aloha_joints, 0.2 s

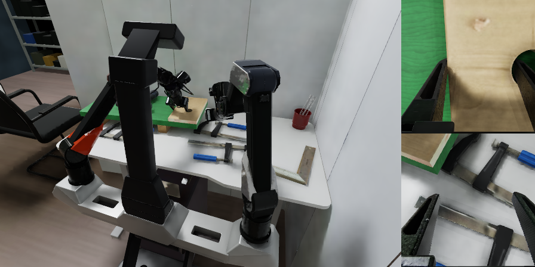R joints 30 103 -43 -29 -2 1, 372 -90 150, 69 41 -59, 51 -86 0, 71. L joints -27 134 -105 28 18 -26, 495 134 89, 54 5 -84, 9 -100 0, 64. Camera -427 -311 610, 79 28 -55, 34 -94 -1
[-0.476, 2.343, -1.840, 0.482, 0.309, -0.458, 0.67, 0.520, 1.800, -0.757, -0.513, -0.034, 0.018, 0.75]

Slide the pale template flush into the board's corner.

[-0.478, 2.346, -1.847, 0.489, 0.313, -0.466, 0.86, 0.520, 1.800, -0.757, -0.513, -0.034, 0.018, 0.74]
